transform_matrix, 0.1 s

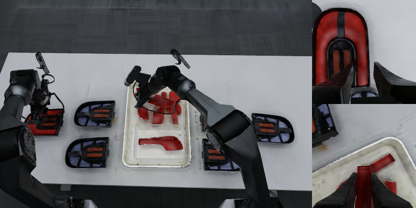R 412 72 80, 15 46 -88, 90 -43 -7, 21. L 355 429 98, 5 21 -98, 100 -6 4, 32. Camera 1 -2 856, 43 1 -90, 0 -100 -2
right matrix: 0.404 0.902 0.152 0.412 0.780 -0.427 0.457 0.072 0.477 -0.066 -0.877 0.080; gripper: 0.021
left matrix: 0.054 0.997 0.049 0.355 0.977 -0.063 0.206 0.429 0.208 0.037 -0.977 0.098; gripper: 0.032

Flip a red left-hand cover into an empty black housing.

right matrix: 0.571 0.810 0.134 0.400 0.663 -0.551 0.507 0.064 0.485 -0.201 -0.851 0.084; gripper: 0.000
left matrix: 0.229 0.969 0.098 0.353 0.963 -0.240 0.124 0.398 0.144 0.066 -0.987 0.105
